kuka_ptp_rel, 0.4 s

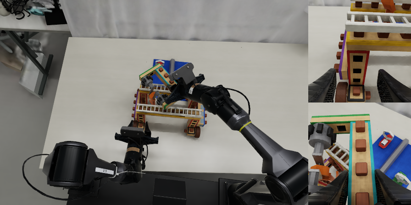R joints 39 91 -71 8 31 -9, 339 -9 258, 51 49 -71, 68 -73 -1, 31. L joints -86 98 -26 -97 -65 25, 212 107 128, 90 1 -43, 1 -100 0, 51. Camera -38 35 950, 39 3 -92, 11 -99 2

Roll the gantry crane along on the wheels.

R: PTP_REL {A1 8.02, A2 -1.00, A3 3.46, A4 -26.74, A5 1.92, A6 36.29}
R: GRIP(0.0)
L: GRIP(51.4)
